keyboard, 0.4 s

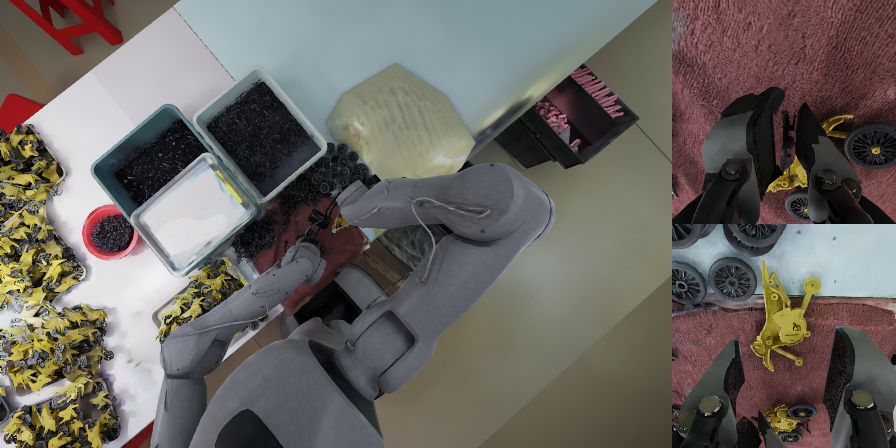R 60 854 78, 1 100 1, 67 0 -74, 49. L -94 899 -8, -3 96 27, 86 17 -48, 7. Camera 930, 0 100 5, 100 0 0

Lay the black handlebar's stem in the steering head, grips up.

L> a1 f6 k1 l2 x7
